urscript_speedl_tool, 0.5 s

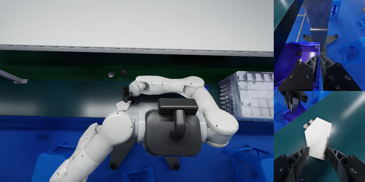R -51 1008 204, -29 94 -19, -70 -7 71, 48. L -93 1086 -20, 59 81 -2, -2 0 -100, 3. Camera 1030, 1 96 26, 100 -1 0

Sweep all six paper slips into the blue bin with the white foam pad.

speedl(in_tool([0.035, -0.048, 0.009, 0.00, -0.02, 0.00]), a=5) # right
rq_move(134) # right
speedl(in_tool([0.000, 0.000, 0.000, 0.00, 0.00, 0.00]), a=5) # left
rq_move(255) # left
